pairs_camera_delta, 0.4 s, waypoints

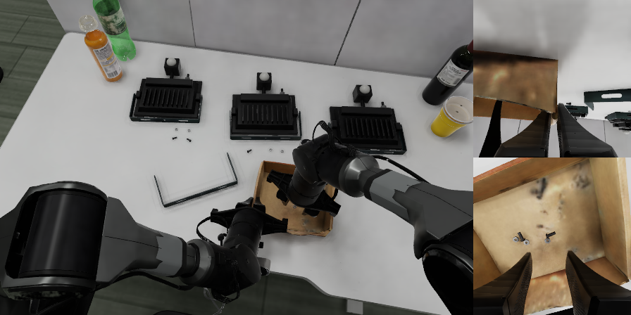R 127 98 690, 0 45 89, 85 46 -24, 35. L 36 98 685, 18 -32 93, -98 -12 15, 6. Camera 705, 0 -45 -89

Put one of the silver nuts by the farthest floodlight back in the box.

R: position x=+0 y=+2 z=+5 rotation rx=+0.0 ry=+0.0 rz=-0.1 grip=-5 | L: rotation rx=+0.1 ry=+0.0 rz=+0.0 grip=-3
